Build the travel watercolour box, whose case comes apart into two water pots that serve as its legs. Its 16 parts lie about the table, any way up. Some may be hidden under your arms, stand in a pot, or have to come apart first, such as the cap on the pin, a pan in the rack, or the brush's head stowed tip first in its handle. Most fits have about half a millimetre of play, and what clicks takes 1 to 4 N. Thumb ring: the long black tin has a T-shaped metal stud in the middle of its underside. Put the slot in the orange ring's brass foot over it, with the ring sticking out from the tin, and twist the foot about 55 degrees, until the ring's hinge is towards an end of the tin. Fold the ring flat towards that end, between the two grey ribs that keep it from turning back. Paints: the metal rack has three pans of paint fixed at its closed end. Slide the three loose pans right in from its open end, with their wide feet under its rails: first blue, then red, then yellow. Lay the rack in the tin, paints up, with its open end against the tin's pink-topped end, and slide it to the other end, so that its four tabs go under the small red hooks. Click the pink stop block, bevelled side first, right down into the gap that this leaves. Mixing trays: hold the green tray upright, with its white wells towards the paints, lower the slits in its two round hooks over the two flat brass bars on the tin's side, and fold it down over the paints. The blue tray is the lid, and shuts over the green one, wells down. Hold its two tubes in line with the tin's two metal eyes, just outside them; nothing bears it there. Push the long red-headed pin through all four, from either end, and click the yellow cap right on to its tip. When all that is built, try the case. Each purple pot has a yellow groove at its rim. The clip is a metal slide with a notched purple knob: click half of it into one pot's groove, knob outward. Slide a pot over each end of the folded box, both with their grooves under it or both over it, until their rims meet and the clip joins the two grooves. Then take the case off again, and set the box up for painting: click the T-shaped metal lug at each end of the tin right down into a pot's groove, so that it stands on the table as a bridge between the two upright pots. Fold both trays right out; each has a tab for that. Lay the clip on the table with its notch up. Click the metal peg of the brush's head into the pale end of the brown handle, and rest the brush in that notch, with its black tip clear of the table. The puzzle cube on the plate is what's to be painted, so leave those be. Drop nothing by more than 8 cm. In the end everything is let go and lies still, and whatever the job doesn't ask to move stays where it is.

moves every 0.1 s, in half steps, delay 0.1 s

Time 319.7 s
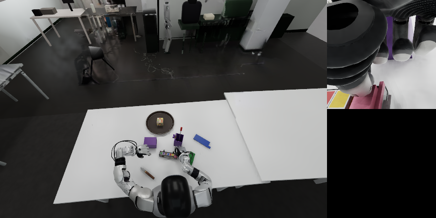C550 R519758353457590502497501400000e562735299 L465737339501600499595499531031e438705298

R501506497
R499504498
R498504496
R501504497
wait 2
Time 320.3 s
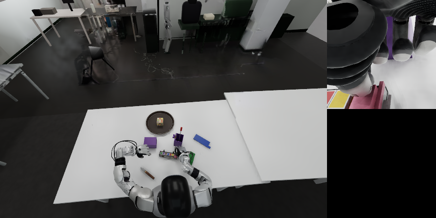C550 R519758353456590502496501400000e562735299 L465737339501600499595499531031e438705298

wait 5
R501496497
R501490497
R502486486
R500484478
R498484483
